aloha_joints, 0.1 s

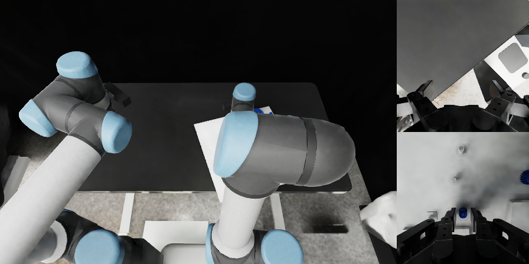R joints -188 -75 124 -139 -90 -24, 482 -183 35, 0 -1 -100, 27 -96 1, 23. L joints -204 -116 117 -89 -90 17, 326 253 288, -4 2 -100, -66 -75 1, 85. Camera -81 -32 942, 54 1 -84, 0 -100 -1
[-3.560, -2.018, 2.043, -1.550, -1.570, 0.304, 1.00, -3.281, -1.311, 2.163, -2.423, -1.575, -0.414, 0.28]

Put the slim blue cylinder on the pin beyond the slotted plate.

[-3.560, -2.018, 2.043, -1.550, -1.570, 0.304, 1.00, -3.281, -1.312, 2.162, -2.421, -1.575, -0.414, 0.25]
